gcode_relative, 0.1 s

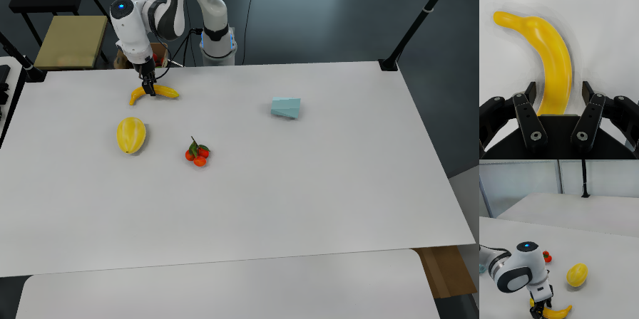R 404 -213 21, -1 -1 -100, -99 -13 1, 66. Camera 1104 154 856, -43 0 -90, -5 100 2

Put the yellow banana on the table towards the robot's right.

G91 G1 X0.0 Y0.0 Z0.0 A0.0 B0.0 C0.0 S23.7
